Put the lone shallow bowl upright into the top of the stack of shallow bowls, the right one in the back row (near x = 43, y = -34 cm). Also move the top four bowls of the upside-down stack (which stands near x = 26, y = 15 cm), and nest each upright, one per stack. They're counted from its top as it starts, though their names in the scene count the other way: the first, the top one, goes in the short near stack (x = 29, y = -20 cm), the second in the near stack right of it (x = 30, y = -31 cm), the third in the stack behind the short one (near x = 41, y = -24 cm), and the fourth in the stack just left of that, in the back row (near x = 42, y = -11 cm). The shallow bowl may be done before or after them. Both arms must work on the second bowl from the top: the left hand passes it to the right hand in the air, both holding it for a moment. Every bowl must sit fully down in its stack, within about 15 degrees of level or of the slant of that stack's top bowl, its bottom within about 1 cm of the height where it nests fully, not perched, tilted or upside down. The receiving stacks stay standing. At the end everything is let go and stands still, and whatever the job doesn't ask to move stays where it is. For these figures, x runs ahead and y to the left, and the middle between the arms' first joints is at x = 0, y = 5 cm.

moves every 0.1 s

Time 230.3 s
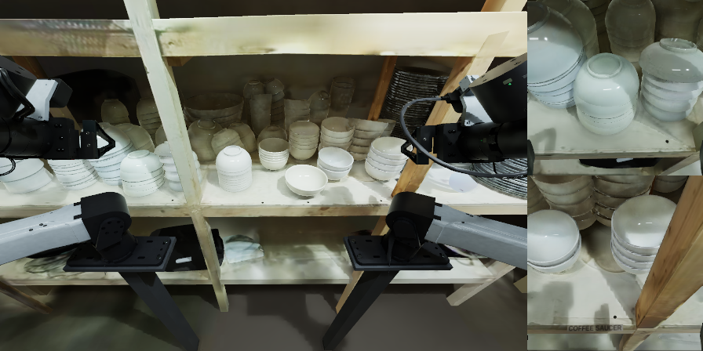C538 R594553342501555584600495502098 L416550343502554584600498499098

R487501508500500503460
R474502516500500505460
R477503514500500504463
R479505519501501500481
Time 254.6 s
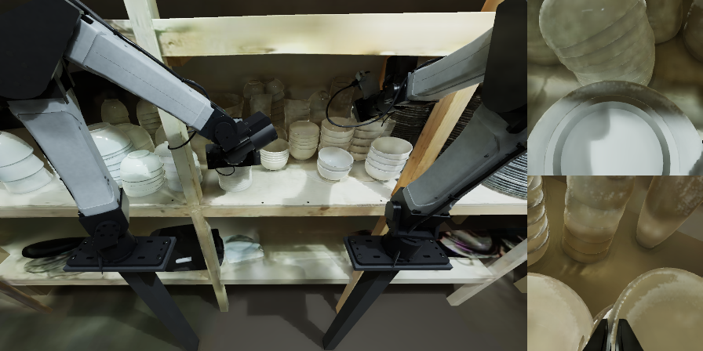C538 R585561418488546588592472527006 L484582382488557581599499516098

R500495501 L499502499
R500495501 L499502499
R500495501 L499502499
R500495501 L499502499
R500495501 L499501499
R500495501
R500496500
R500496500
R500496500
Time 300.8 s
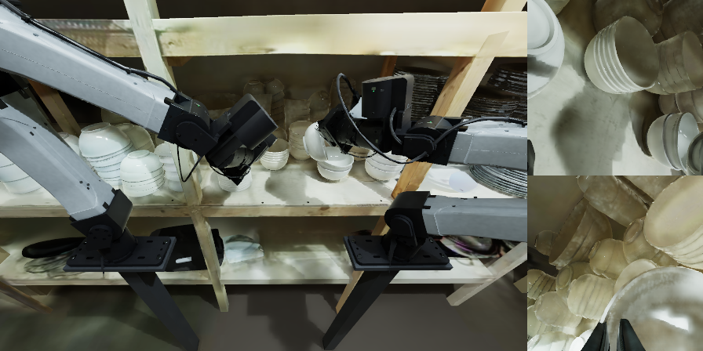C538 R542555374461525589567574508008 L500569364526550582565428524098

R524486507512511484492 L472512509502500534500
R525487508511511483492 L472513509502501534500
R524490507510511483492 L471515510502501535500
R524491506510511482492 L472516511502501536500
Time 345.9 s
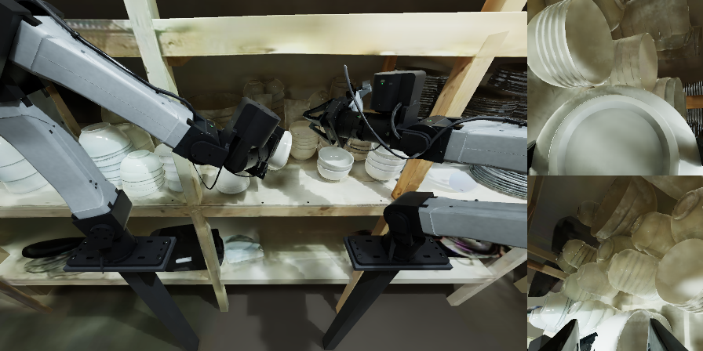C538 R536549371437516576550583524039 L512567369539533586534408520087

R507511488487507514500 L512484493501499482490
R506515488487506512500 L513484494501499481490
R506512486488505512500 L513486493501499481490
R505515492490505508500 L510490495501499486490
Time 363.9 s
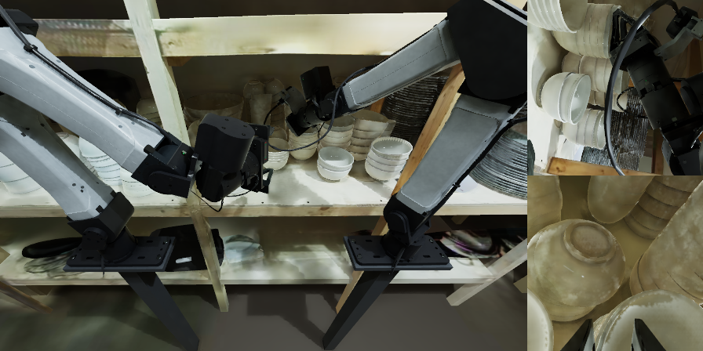C538 R532570413470550581574459553023 L510559351549515586498402519098

R502504499
R502506498
R503507497
R503507497
R503507497
R503507497
R503507497
R502507497
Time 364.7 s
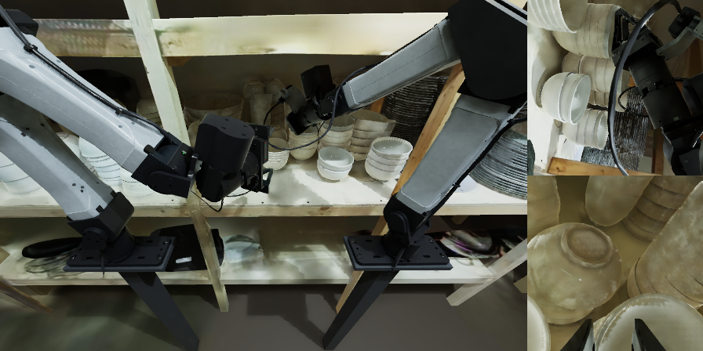C538 R532569414471550582575459552023 L510559351549515586498402519098

R502507497
R501506497
R501506497
R501506497
R501506497
R501506497
R501506497
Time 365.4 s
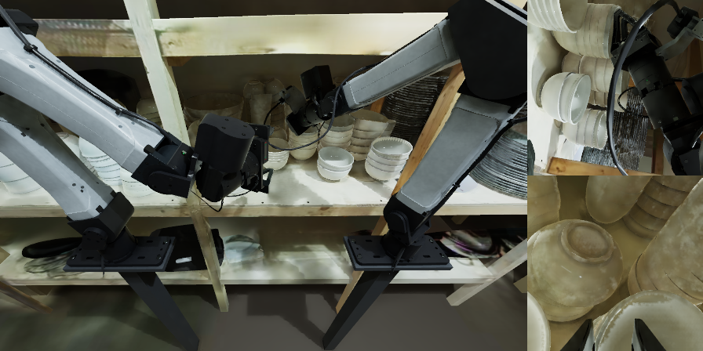C538 R532570414471551581574459552023 L510559351549515586498402519098

R501505498
R501505498
R500505498
R500505498
R500505498
R500505497
R500505498
R500505498
R500505498
R500505498
R500504498
R500504498
R500504498
R500504498
R500504498
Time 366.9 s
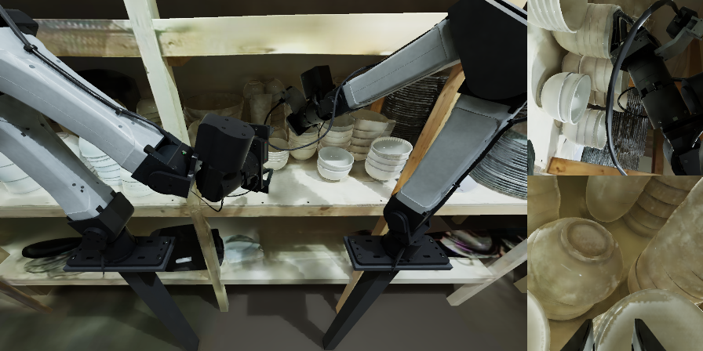C538 R533570414471551581574458553023 L510559351549515586498402519098

R502494493502500502516
R503485487505500504516
R498486485509503509508
R491487487513507513500
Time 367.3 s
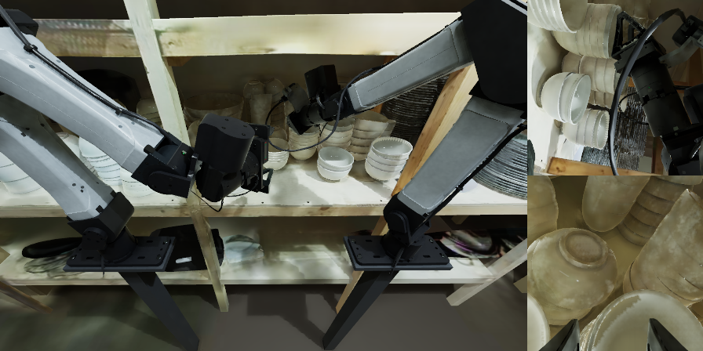C538 R532566412469543585577458549039 L510559351549515586498402519098

R499497476509512514500
R514503464505516513500
R520499471503515511500
R524490474504515511500
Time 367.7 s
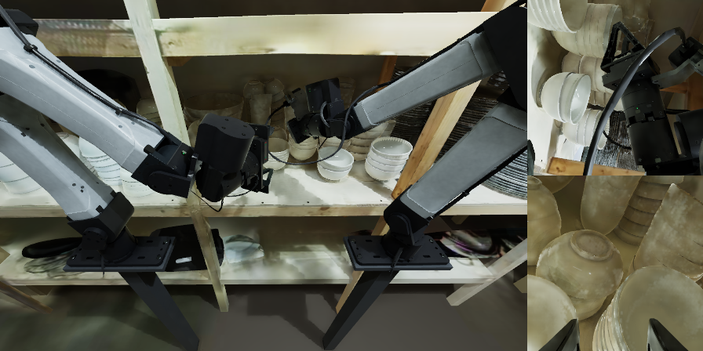C538 R533567403474535590585464539039 L510559351549515586498402519098

R528491472503515511500
R531493467502515510500
R533493467501515511500
R534493468501516511500
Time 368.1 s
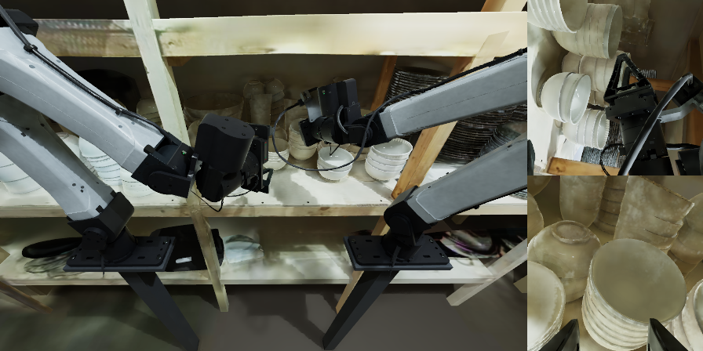C538 R542564393482532593591471528039 L510559351549515586498402519098

R533492469501516512500
R533491470502516512500
R535489470502516512500
R535490472502516512500
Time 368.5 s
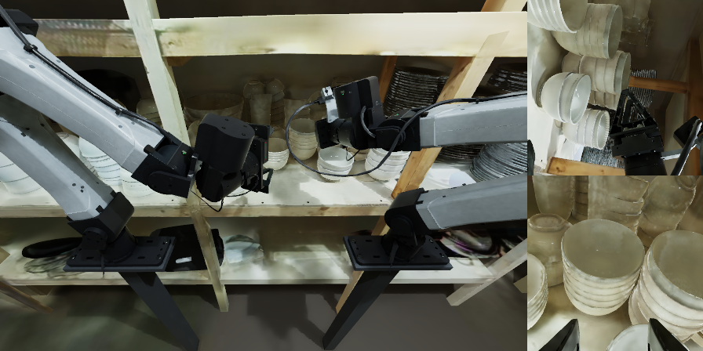C538 R552560382491532594596479516039 L510559351549515586498402519098

R536489473503516512500
R536491474503515512500
R534490477504514512500
R524491485504512510500
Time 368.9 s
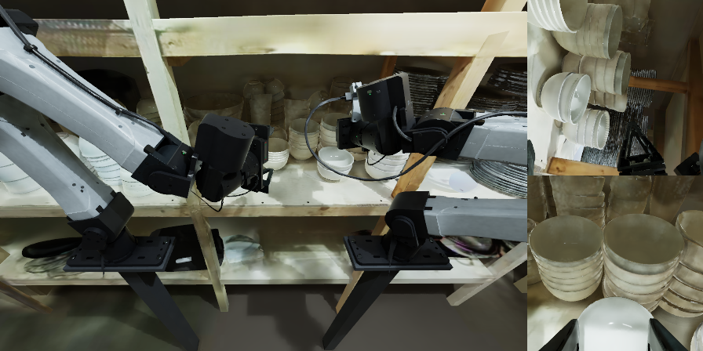C538 R562557374500530595599487504039 L510559351549515586498402519098

R520492488503510508500
R518491488503509508500
R518486489505508509500
R515483491506507509500
